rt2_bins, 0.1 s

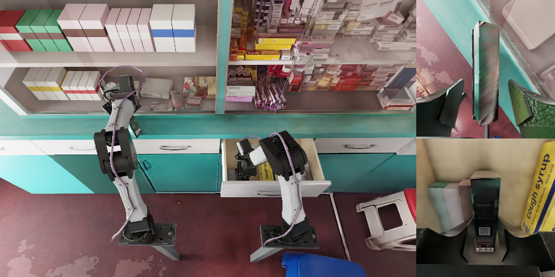R 310 -137 80, 31 2 -95, 2 -100 -1, 35. L 480 425 335, 40 59 -71, 82 -57 -1, 74. Camera -165 26 1185, 53 2 -85, 2 -100 -1

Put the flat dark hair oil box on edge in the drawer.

0 128 128 128 128 128 128 165 127 128 127 128 129 128 42
